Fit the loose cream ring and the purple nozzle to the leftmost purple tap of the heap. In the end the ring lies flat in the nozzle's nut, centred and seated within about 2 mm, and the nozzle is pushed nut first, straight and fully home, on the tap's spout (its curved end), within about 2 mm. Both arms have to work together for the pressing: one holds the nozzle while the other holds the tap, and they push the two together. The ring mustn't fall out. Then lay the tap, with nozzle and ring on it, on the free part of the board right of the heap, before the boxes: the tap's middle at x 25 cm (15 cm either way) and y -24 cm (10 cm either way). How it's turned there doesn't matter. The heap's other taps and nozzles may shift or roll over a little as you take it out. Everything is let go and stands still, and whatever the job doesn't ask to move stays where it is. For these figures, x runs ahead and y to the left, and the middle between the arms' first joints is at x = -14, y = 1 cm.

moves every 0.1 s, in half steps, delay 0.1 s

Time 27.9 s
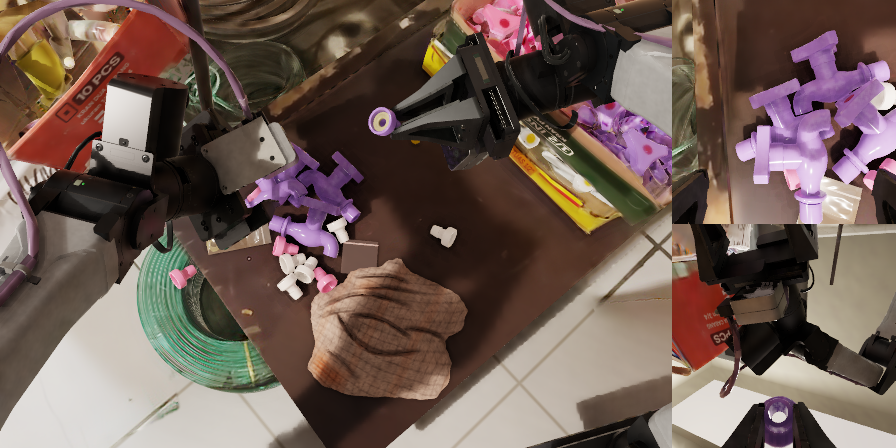C573 R513628313404509473527499404012 L481662315548577543548519414077

L495536505501496504500
L496534503
L494532503501496504500
L496532501
L496532499
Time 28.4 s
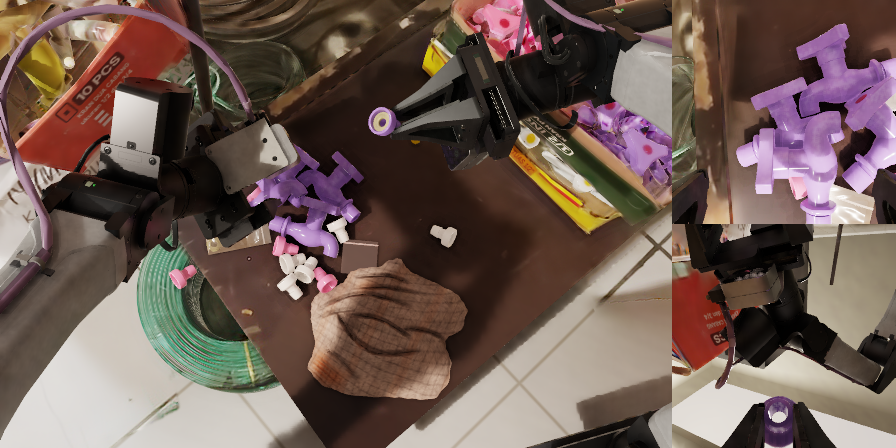C573 R513628313404509473527499404012 L481666316548576544548519414077

L496528499
L496520499
L496516498
L496514498
L497514496
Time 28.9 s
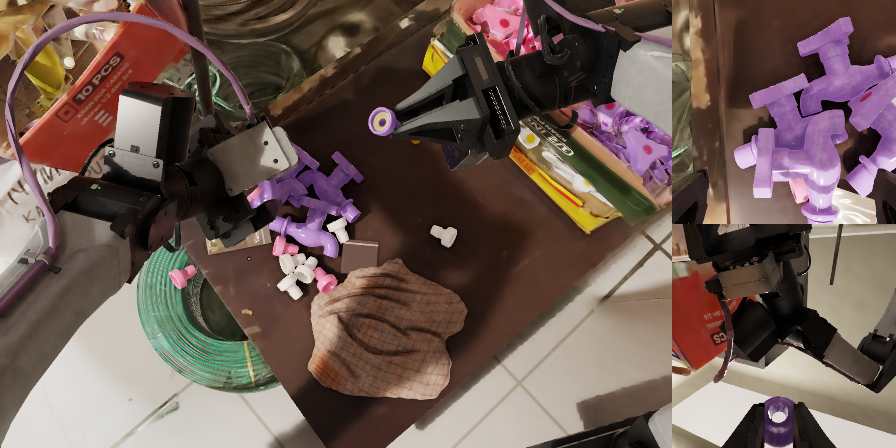C573 R513628313404509473527499404012 L481668317547576544548520414077

L497516496
L497514496
L496508499
L498502502
hold
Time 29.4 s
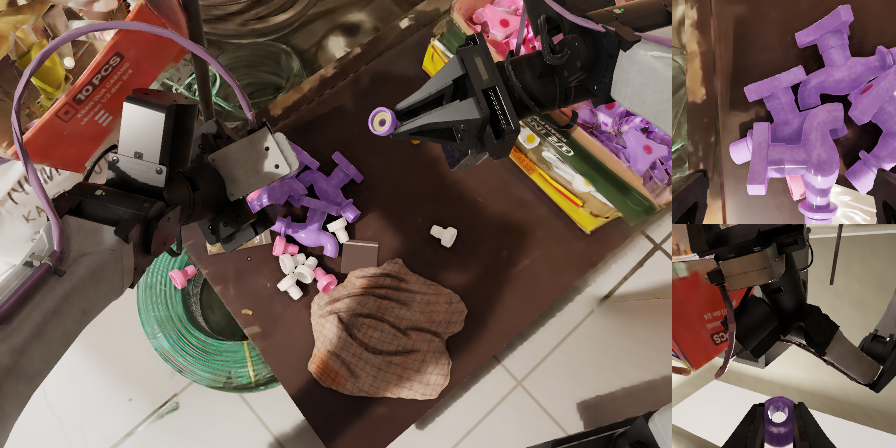C573 R513628313404509473527499404012 L480669316546577545548521415077

hold
hold
hold
L504514502498500500500
L507528509494500501500
L511538511494500501500
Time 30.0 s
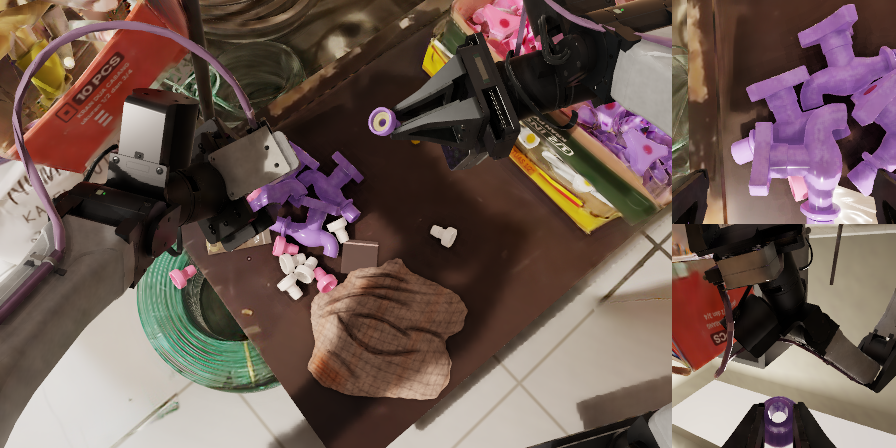C573 R513628313404509473527499404012 L480672317545578544549519415077

L512534516494502501500
L510510517
L509498521
L508494517
L510500517502502498500
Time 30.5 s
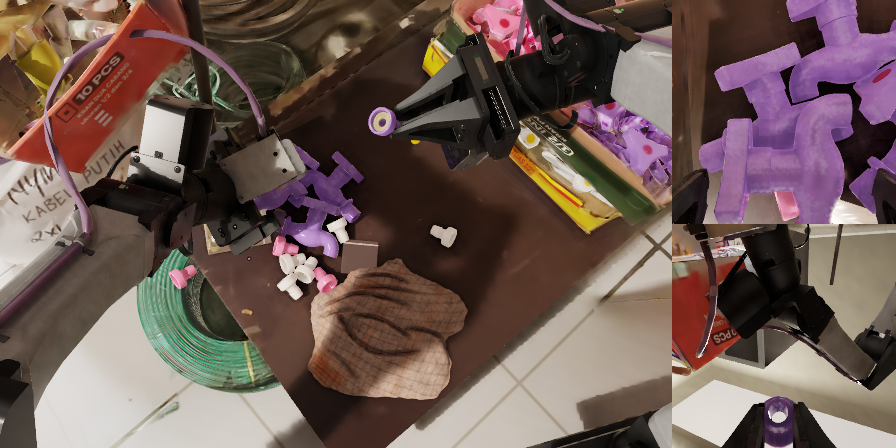C573 R513628313404509473527499404012 L481679317544580540548516414077

L510502517
L512500518500502500500
L510502515
L511502511
L507500507
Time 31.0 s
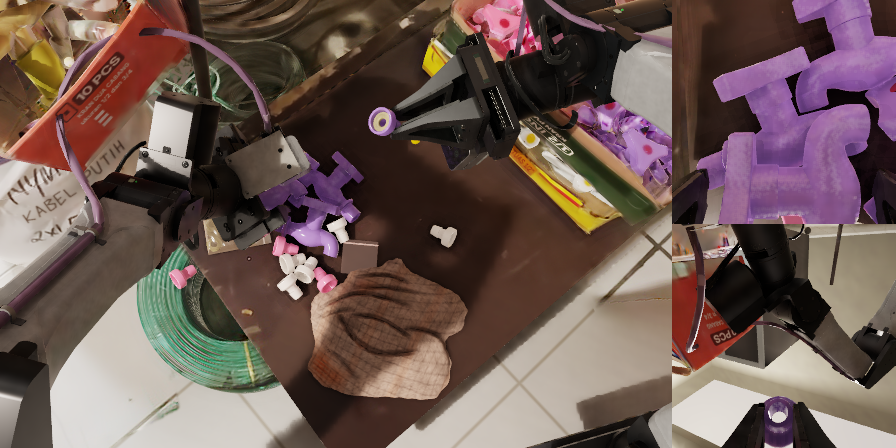C573 R513628313404509473527499404012 L483682319545580539548516414077

L505496505
L503496504
L503494504
L503496504
L503494504
L501494504
L502494502
hold
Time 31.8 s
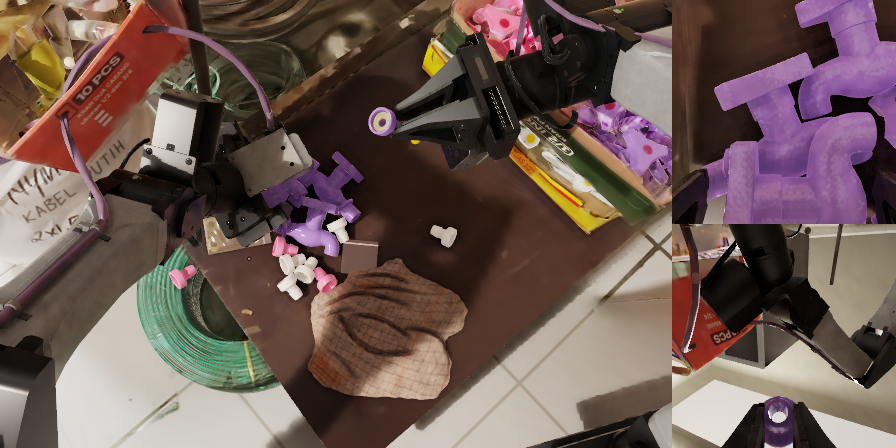C573 R513628313404509473527499404012 L483681320545580540548516414077

hold
hold
hold
hold
hold
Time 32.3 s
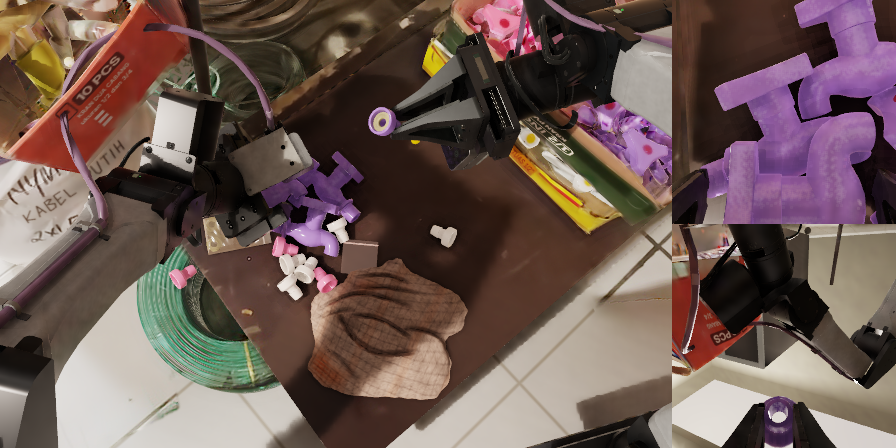C573 R513628313404509473527499404012 L483681320545581539548515414077

R500498500500500500490 L501500496500500500491
L503502492500500500491
L503502492500500500460
L501502492500500500460
L497502494500500500460
